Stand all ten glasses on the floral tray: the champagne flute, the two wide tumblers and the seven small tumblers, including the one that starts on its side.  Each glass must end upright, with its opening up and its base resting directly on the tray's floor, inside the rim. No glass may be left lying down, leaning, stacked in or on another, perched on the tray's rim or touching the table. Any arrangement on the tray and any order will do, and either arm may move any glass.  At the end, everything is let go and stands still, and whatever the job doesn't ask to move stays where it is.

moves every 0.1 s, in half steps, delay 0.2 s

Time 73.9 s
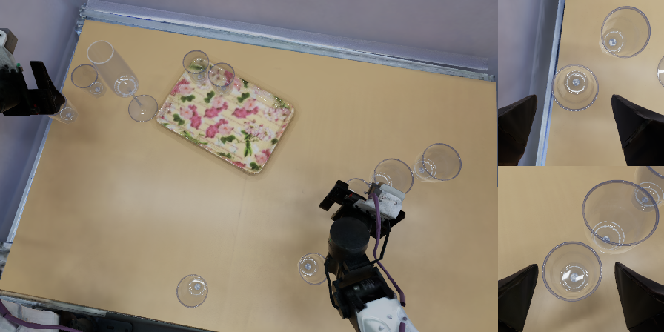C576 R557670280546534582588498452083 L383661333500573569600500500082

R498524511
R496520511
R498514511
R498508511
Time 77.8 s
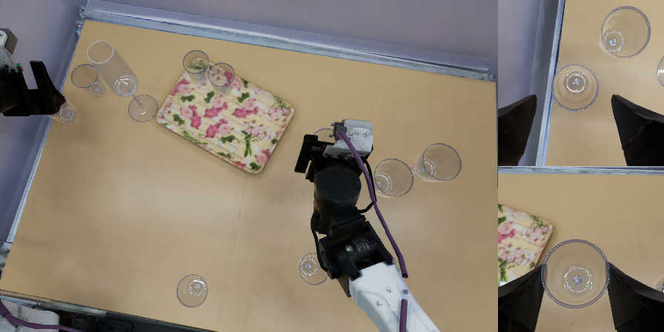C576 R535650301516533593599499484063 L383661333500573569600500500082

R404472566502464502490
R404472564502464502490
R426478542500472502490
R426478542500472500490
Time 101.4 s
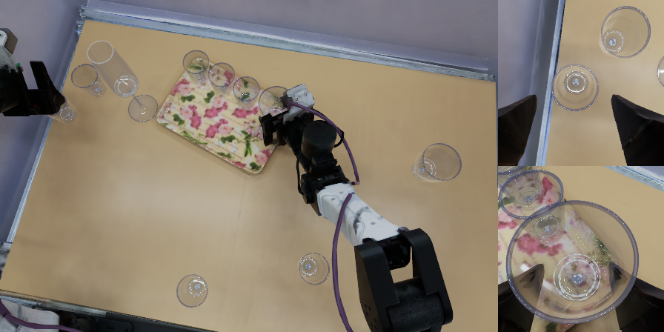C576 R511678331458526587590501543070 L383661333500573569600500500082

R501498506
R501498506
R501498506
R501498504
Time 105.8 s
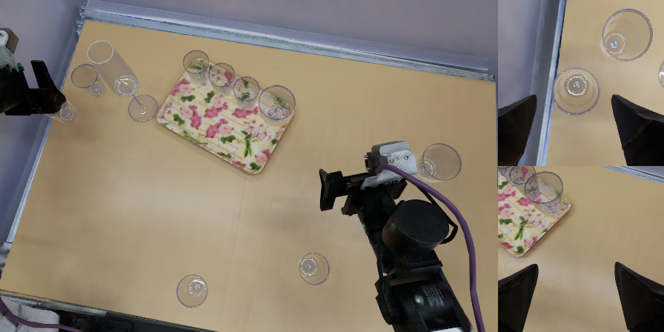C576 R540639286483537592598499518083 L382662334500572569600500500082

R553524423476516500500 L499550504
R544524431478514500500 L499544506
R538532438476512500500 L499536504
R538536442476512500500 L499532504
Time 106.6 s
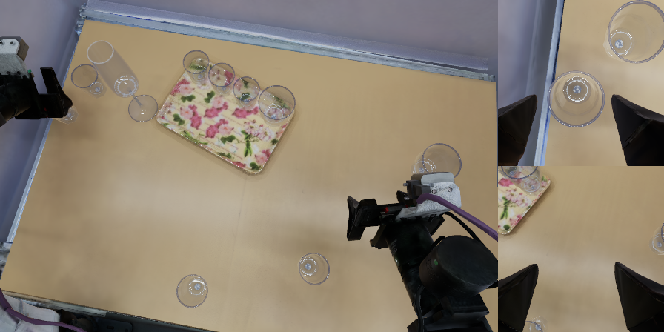C576 R551636272493545589600499509083 L382669334500572569600500500082

R520522466486508503500 L500530500
R520520466488508502500 L500530500
R519520468488508502500 L500530500
R517520472488506502500 L502528498
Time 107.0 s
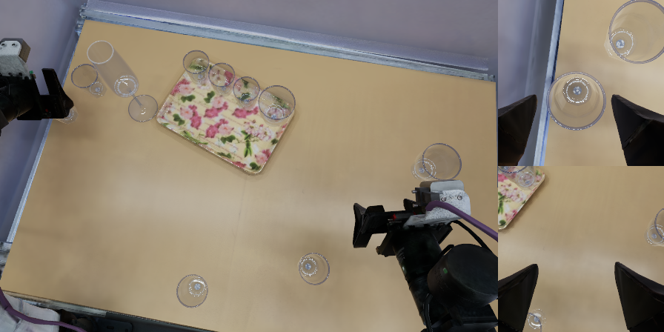C576 R553636269495547588600499506083 L382670335500572570600500500082

R514522477488506502500 L502526498
R511522482488506502500 L502524498
R507520484490504502500 L502522498
R508518486492504501500 L502522498
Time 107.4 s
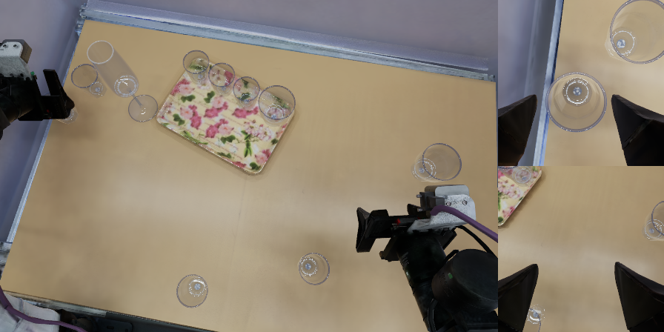C576 R554636267496548588600499505083 L382671335500572570600500500082

R508516486492504501500 L502520498
R508514488494504501500 L502514500
R506512489494504503500 L500504500
R505508493
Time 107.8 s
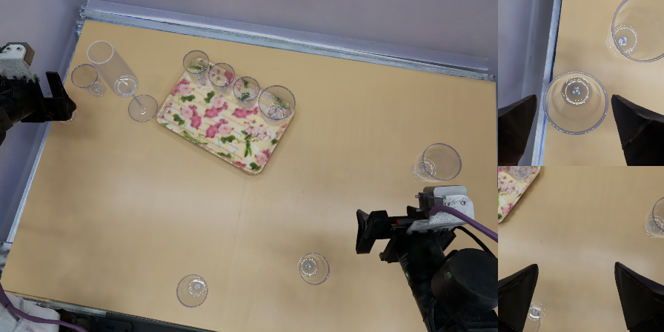C576 R555637266496550587600499505083 L382674334500573569600500500082

R501508496
R500506498
R500506498
R500504500
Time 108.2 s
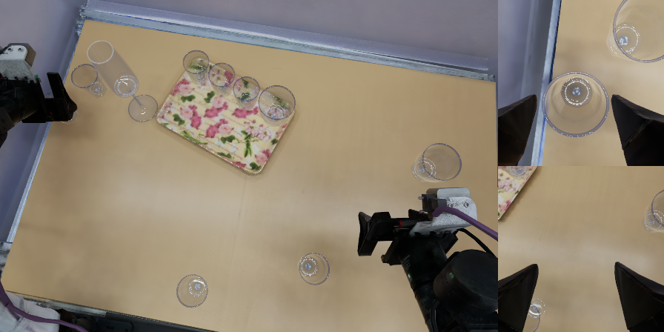C576 R555638265497551586600500503083 L382674334500573569600500500082

hold
hold
hold
L500498500502500500462
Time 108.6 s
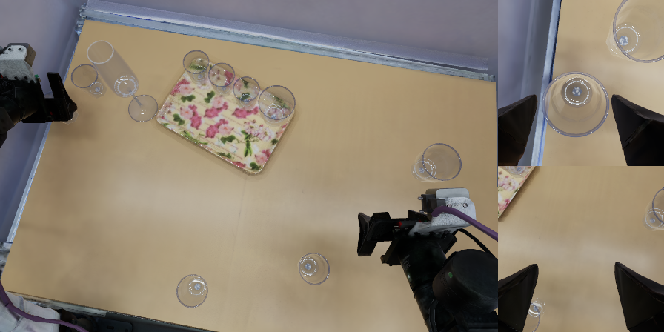C576 R555639265497552586600501503083 L382674334500573569600500500082

L500498500502500500462
L500498500502500500472
L500496500500500500483
L500496500500500500483
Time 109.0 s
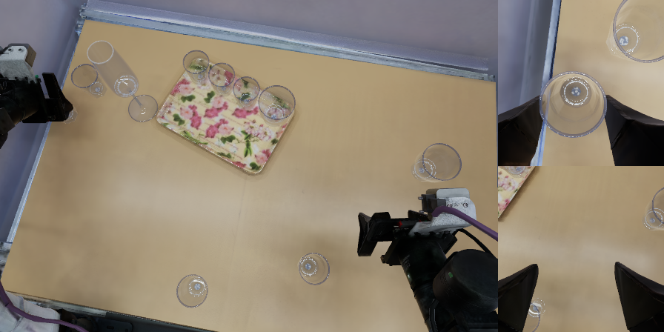C576 R556639265498552586600501503083 L382675334500572569600500500062

L500496500500500500483
L500468500
L502440500
L501398496
L501356496502504500490
L519352482506508501490
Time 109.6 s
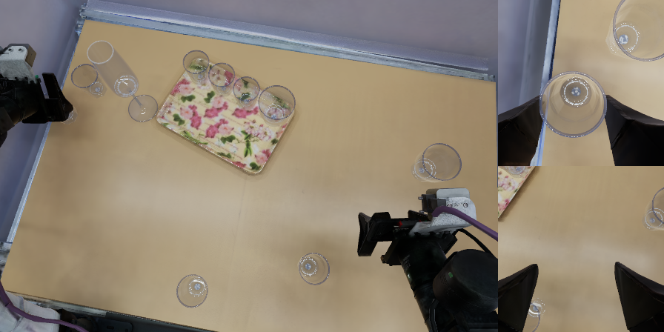C576 R556638265498552586600501503083 L382675334500573568600500500062

L540368462508512501490
L560404438504516499490
L551444448500514500490
L563472446496516499490
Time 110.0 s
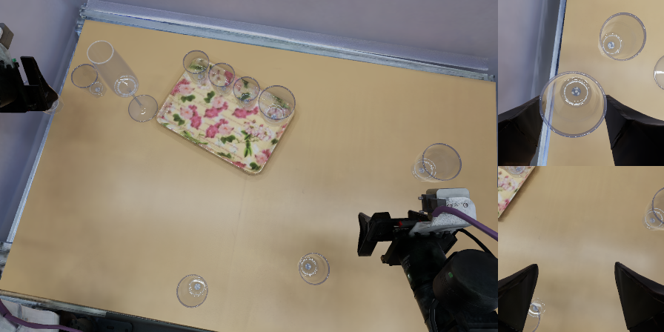C576 R556639265498552586600501503083 L383656332501572570600500499062

L567486443496516499490
L575486433496518499490
L559476446500516500490
L560466452506514501490
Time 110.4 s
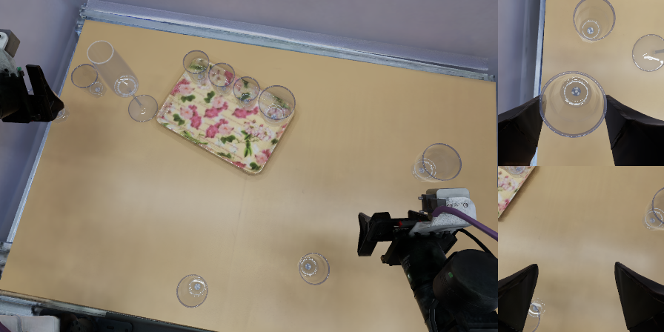C576 R556639265498552586600501503083 L392653324505573568600499493062

L560470452506514501490
L573480442504516501490
L558478459504514501490
L559476465504512501490
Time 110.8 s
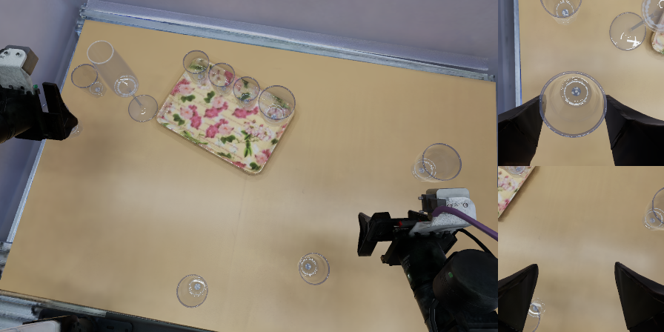C576 R556639265498552585600501503083 L401651315510574567599499486062

L561480466504508501490
L575488456502510502490
L563488464502508502490
L561480477504506501490
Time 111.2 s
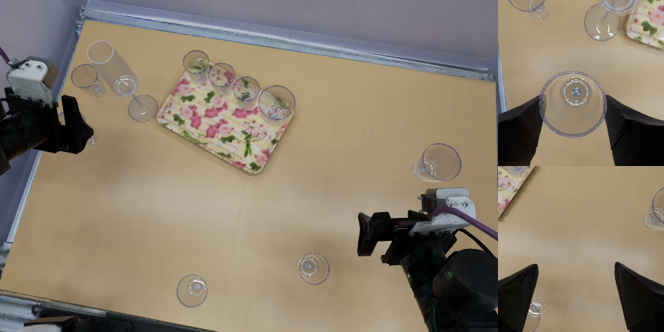C576 R556639265498552585600501503083 L410649311514573567598499480062

L561480487502504502490
L575484486500506502490
L565486488
L563482499502504500490
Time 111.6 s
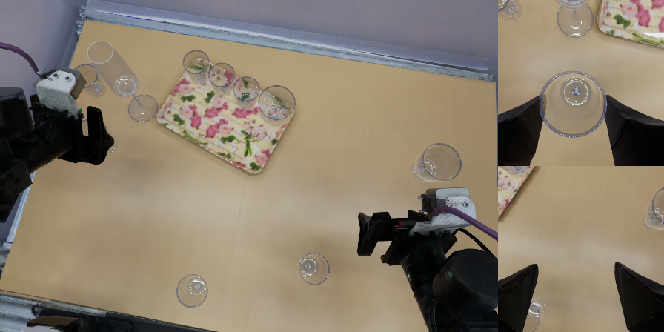C576 R556639265498552585600501503083 L423649306519573566596500472062

L561480511502502500490
L575476521504504501490
L565478525
L565484533502504502490
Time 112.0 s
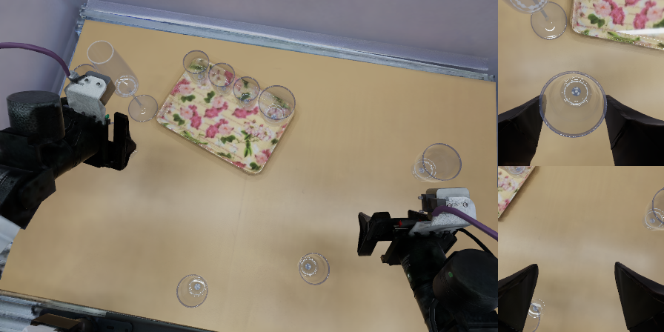C576 R556639265498552586600501503083 L434648304523573564594499467062

L561486542502504502490
L573482554502506502490
L561484542
L564486539502506500490
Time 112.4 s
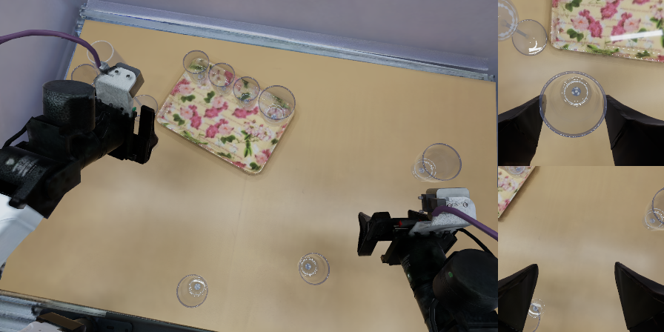C576 R556639265498552586600501503083 L445647308527573563592499461062

L562486539500506500490
L574484551502508502490
L563488543502506502490
L562494539500506502490
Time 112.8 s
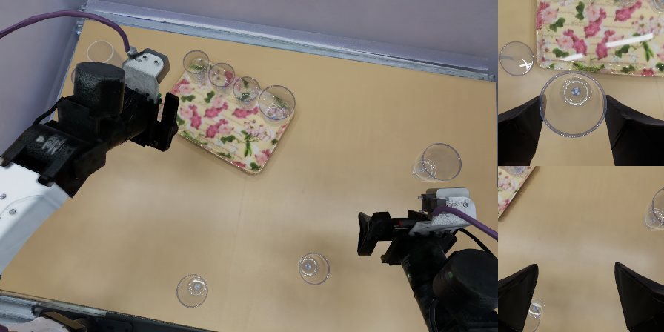C576 R556639265498552586600501503083 L456646314531572562590499457062

L560496540498506502490
L568492549500508502490
L560496540500508502490
L544512529
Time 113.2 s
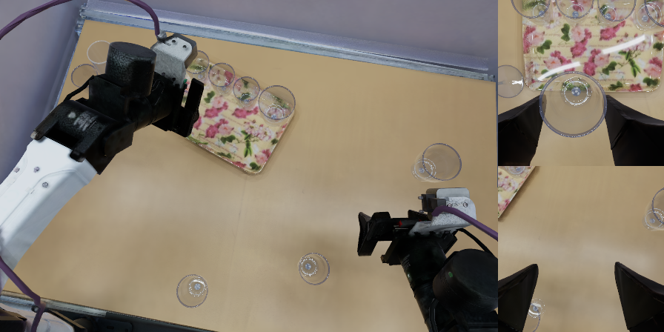C576 R556639265498552586600501503083 L466645320534572561588499452062

L529520523
L523520526
L521518527
L523512524502502500490
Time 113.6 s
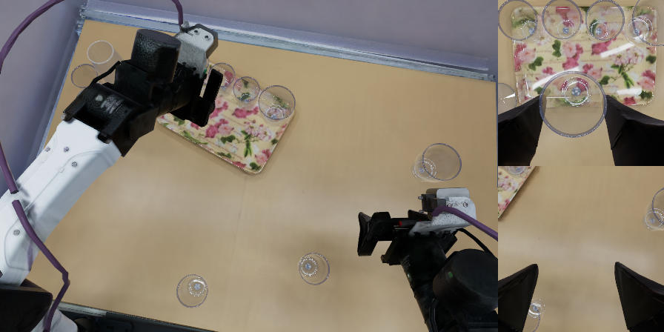C576 R556639265498552586600501503083 L472648325535573559586499450062

L522506522
L522500522506502499490
L523498524508502499490
L523498526508502499490
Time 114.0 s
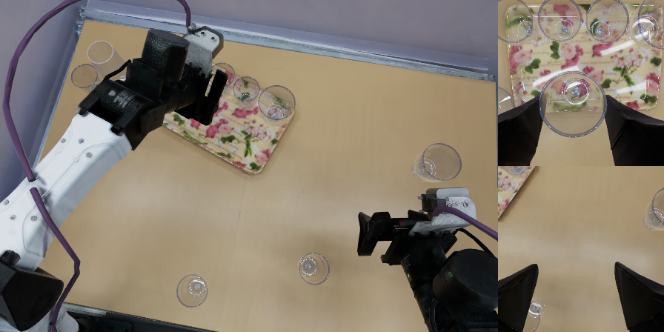C576 R556639265498552586600501503083 L473652326534574557586499450062

L523496528508502499490
L521492527508502499490
L518488521508502499490
L515486518508502499490
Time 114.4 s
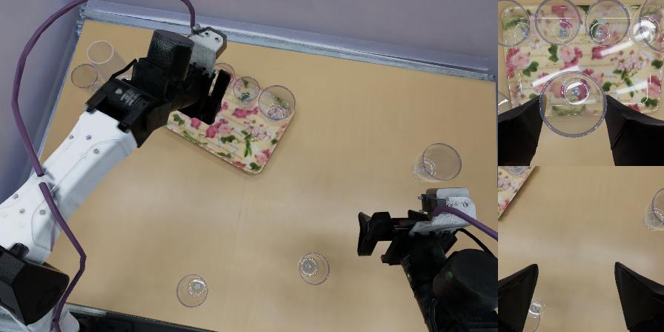C576 R556639265498552586600501503083 L475654328534575557586499449062

L513486516508502499490
L513486516508502499490
L515486516508502499490
L513488514508502499490
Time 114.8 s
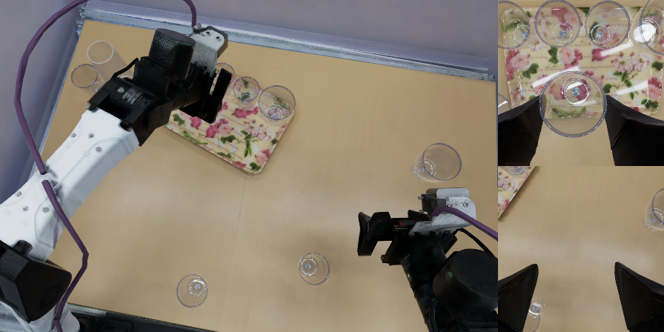C576 R556639265498552586600501503083 L475654328534575557586499449062

L510492510
L503498506
hold
hold
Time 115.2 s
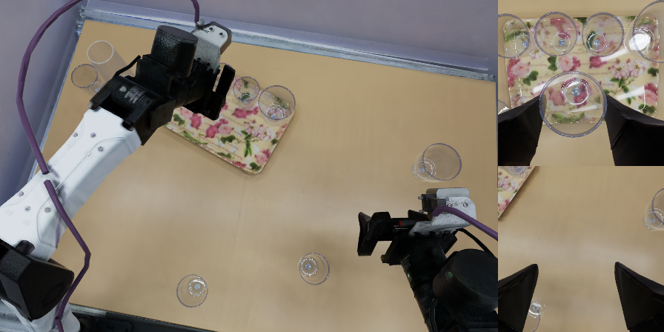C576 R556639265498552586600501503083 L477652330536572559586500448062

hold
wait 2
L503528508
L509554515
L511566516
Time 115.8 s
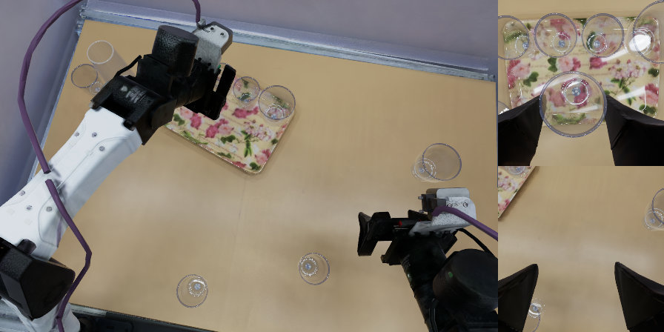C576 R556639265498552586600501503083 L477653330536572559585500448062

L506582511
L502582502
L502570500
L502558500
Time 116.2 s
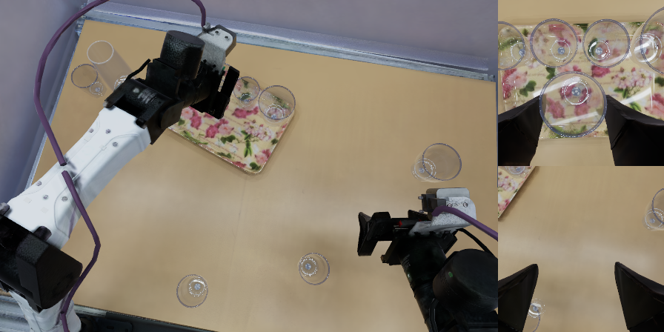C576 R556638265498552586600501503083 L479660333536571560585500448062

L502542500
L499540496
L497538492
L496542491
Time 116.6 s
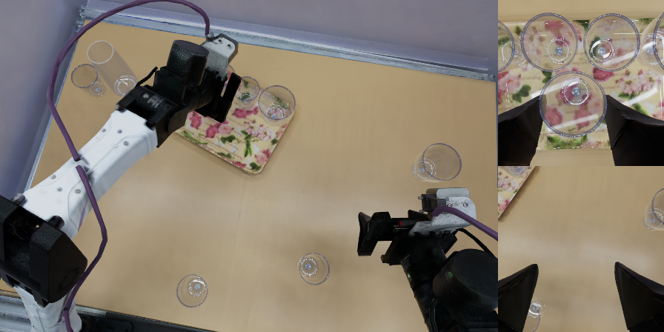C576 R556638265498552586600501503083 L480666334536571560585500448062

L496544489
L496546489494498501490
L496546489494498501490
L496540489494498503490
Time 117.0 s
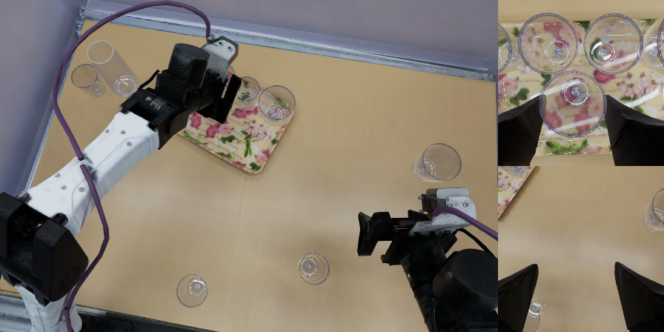C576 R556638265498552586600501503083 L480668335537570561585500448062

L496532489494500503490
L496526487494500501490
L496524487494500501490
L496524487494500501490
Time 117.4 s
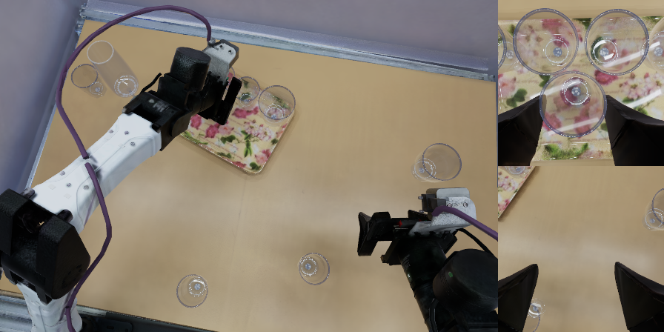C576 R556638265498552586600501503083 L480670335536570561586501448062

L495524485494500501490
L496522487494500501490
L496512491
hold
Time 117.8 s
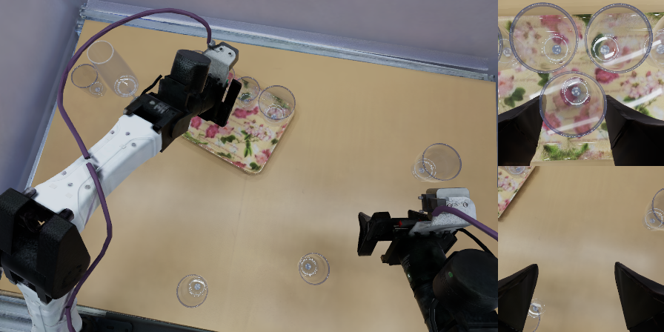C576 R556638265498552586600501503083 L480672334536571560586500448062

L499502496
L499502496
L499502496
L499502496
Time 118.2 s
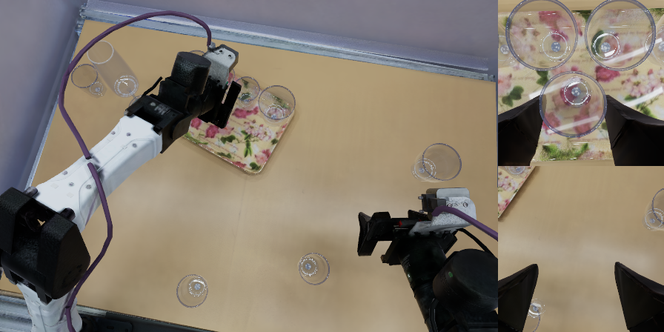C576 R556638265498552586600501503083 L479673334536571560585500448062

L499502496
L499502496
L499502496
L499502496
L497502496
L497502496498498500522
L497502496498498500522
L499502496498500500520
L500494500
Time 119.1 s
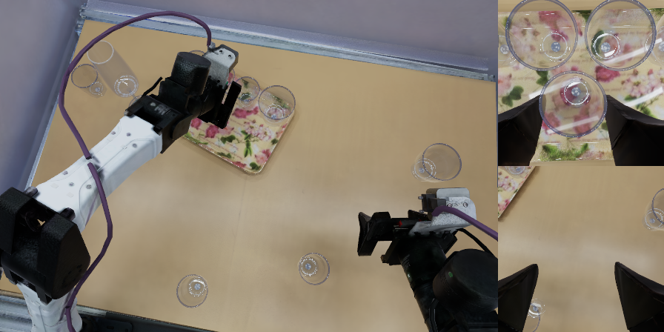C576 R556638265498552586600501503083 L479674334536572560586500448072

L503490504
L503490504
L503490504
L500470502
L500450500
L492418491506500499500
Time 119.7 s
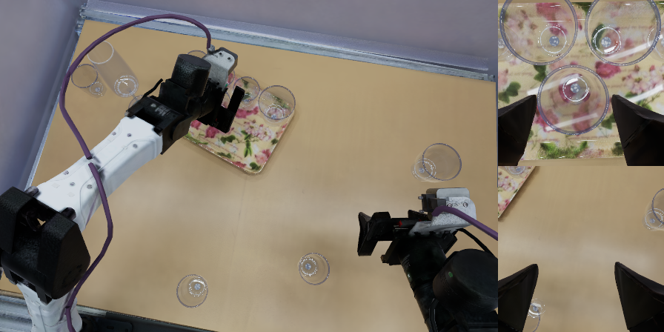C576 R556638265498552586600501503083 L479675333535573559586500449083

L487384486511498496500
L461360464519496492500
L439348446526492487500
L413364426528490487500
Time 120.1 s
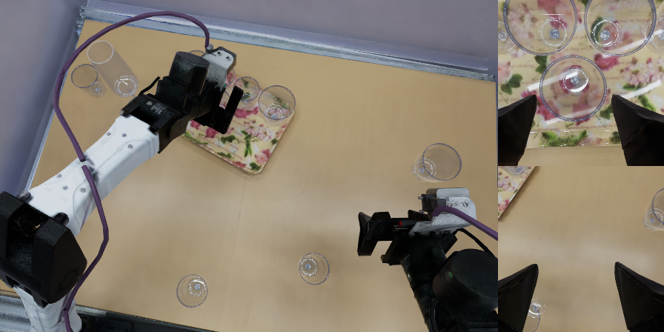C576 R556638265498552586600501503083 L477670330535574558586500449083

L406378430530488486500
L397390450532486486500
L390398463532484486500
L383400481532486486500
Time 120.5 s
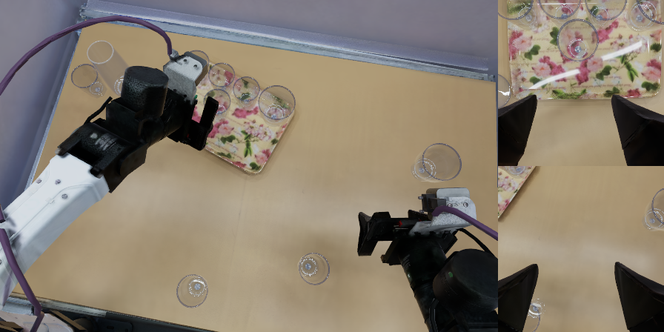C576 R556638265498552586600501503083 L469653317537568564586500450083

L380400489532488486500
L379400508532492486500
L381404518530494488500
L399420527527498491500
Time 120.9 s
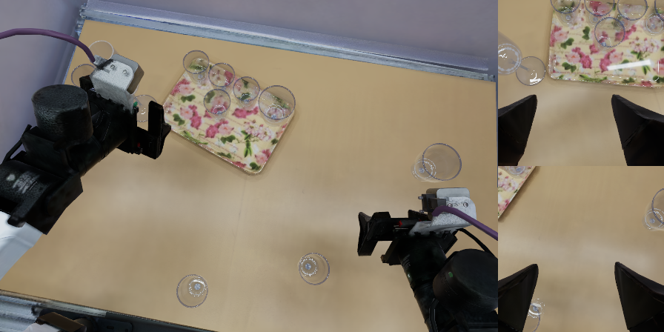C576 R556638265498552586600501503083 L447637311534555576592500460083

L420436527523502494500
L442442527521506494500
L456438524523506494500
L474448533524506496500
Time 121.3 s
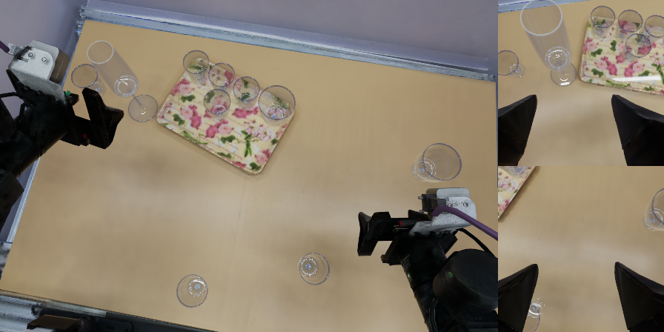C576 R556638265498552586600501503083 L430628313530547583594498466083

L489460539522506498500
L499470541520506498500
L500482543516504499500
L498490543514504499500
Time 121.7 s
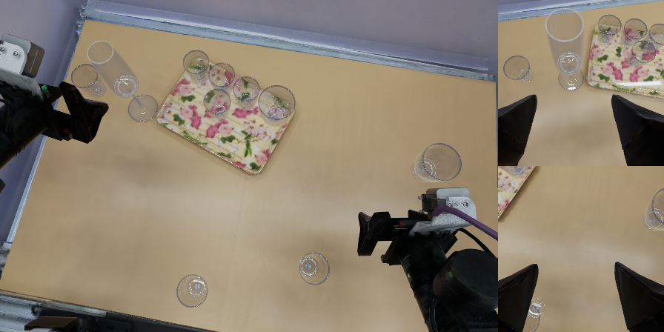C576 R556638265498552586600501503083 L425625315532543585594497466083

L495490540513502502500
L493490538514502501500
L493488538514500501500
L492488536512500500500
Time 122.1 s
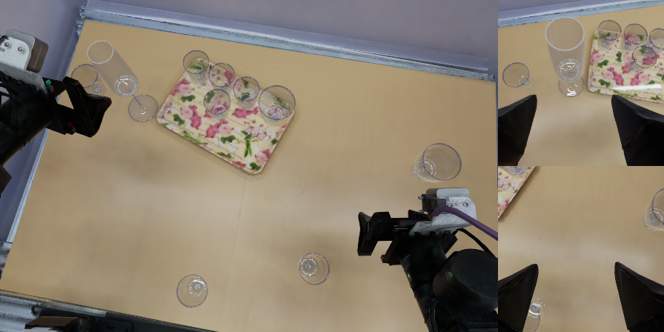C576 R556638265498552586600501503083 L425627319533541585594497465083

L493492530510500500500
L493490526508500501500
L492486522510500500500
L493486520510500500500
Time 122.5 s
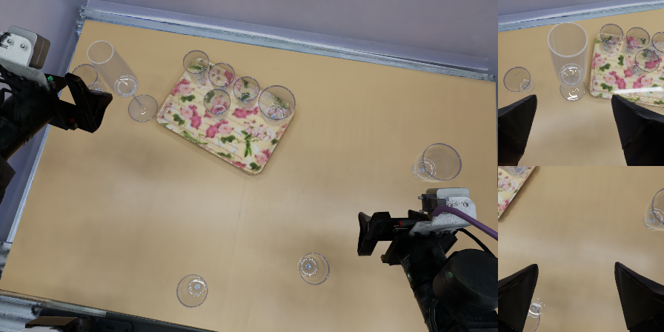C576 R556638265498552586600501503083 L425627321533540586594497465083

L493486520510502500500
L493488520508502501500
L493490516506500501500
L498492511
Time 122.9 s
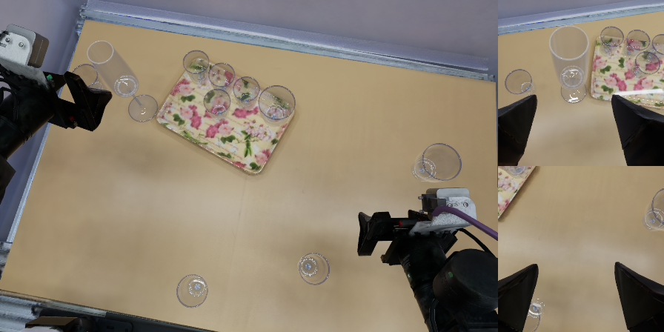C576 R556638265498552586600501503083 L425626322533538586594498465083

L501488506
L501486504
L500490502
hold
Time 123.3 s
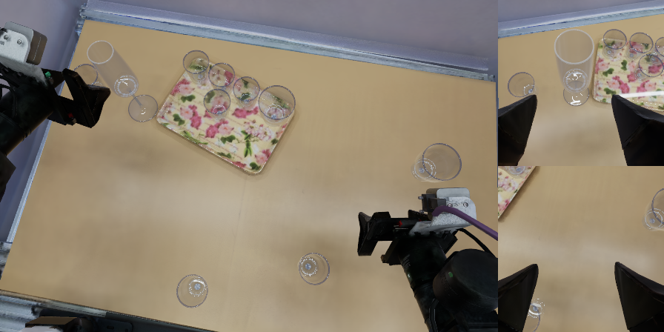C576 R556638265498552586600501503083 L424626323533537587594498465083

hold
L502504498
L502504498
hold
L502504498
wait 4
L505522515
L512540532
L517556548
L520562553
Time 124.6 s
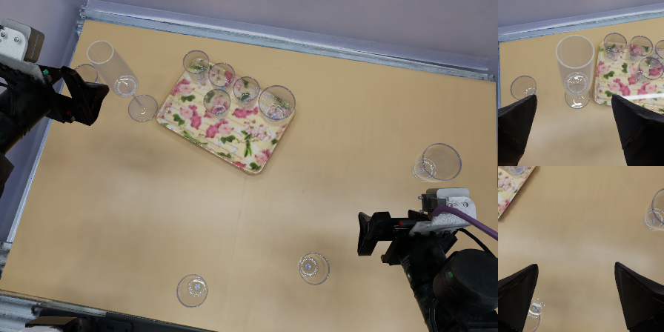C576 R556638265498552586600501503083 L424626324533536587594499465083

L519550547
L514534542
L507516529506496499500
L507508527506496499500
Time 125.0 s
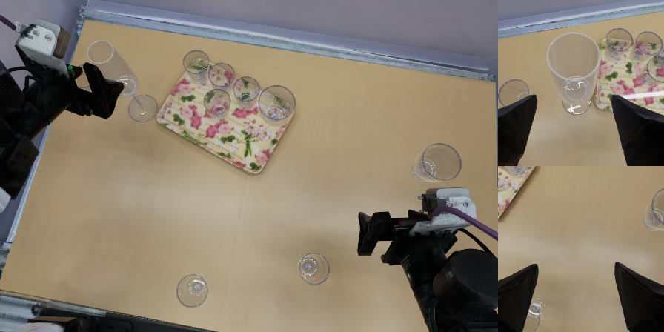C576 R556638265498552586600501503083 L427636331534539586593499464083

L509506525506496499500
L509506527
L511506526
L509502527
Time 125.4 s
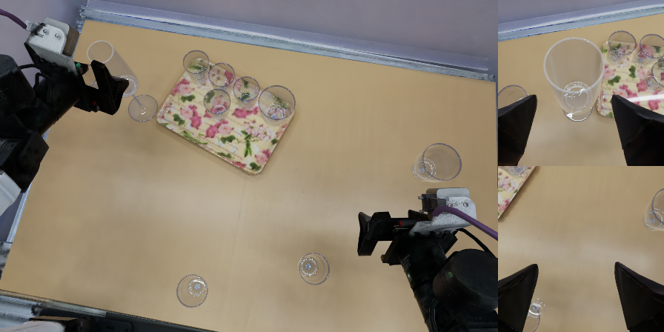C576 R556638265498552586600501503083 L428638334534538586593499463083

L507498527
L507498525504496497500
L506496521
L505496515
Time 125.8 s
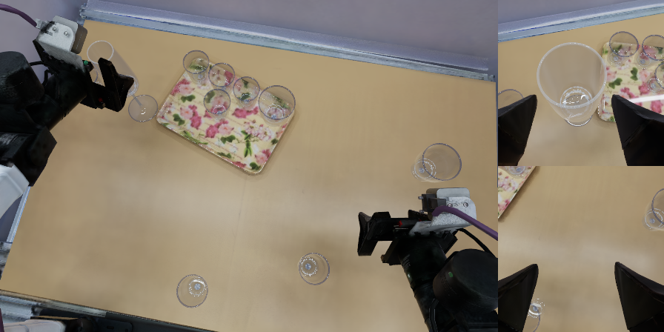C576 R556638265498552586600501503083 L429640337534538586593500463083

L504494511
L504492509
L504492509
L504492509
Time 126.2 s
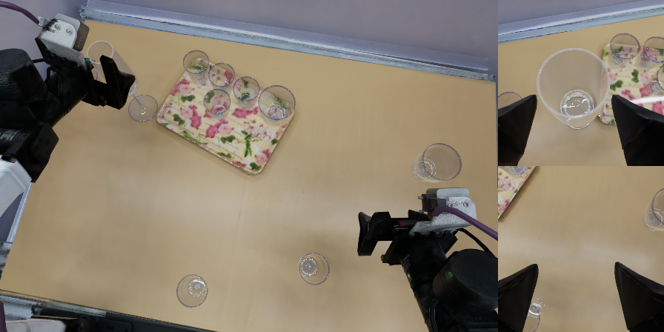C576 R556638265498552586600501503083 L429641338534538586593499463083

L503494508
L501498506
hold
hold
hold
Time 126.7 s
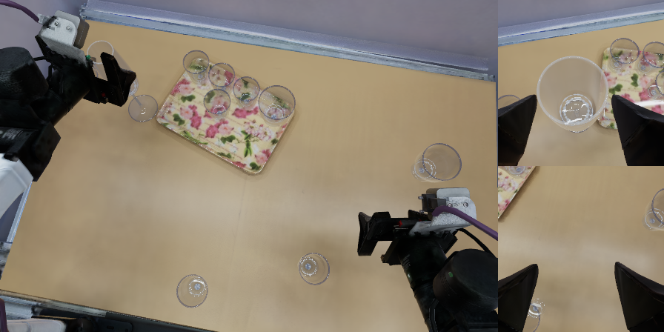C576 R556638265498552586600501503083 L430640339533537587593499465083

hold
hold
L500500498500502500460
L500500498500502500460
L500500498500502500466
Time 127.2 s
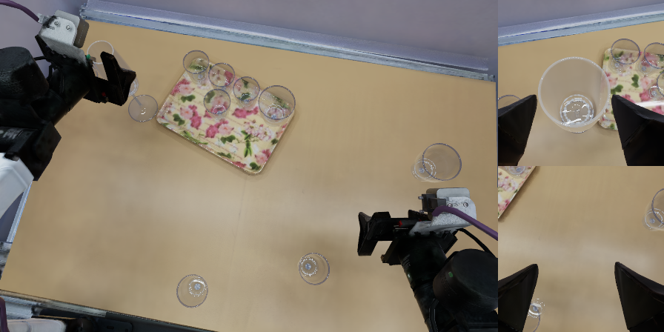C576 R556638265498552586600501503083 L430640339533536587594499465077

L498500498500500502485
L498500498500500502485
L498500498500500502485
L498472498
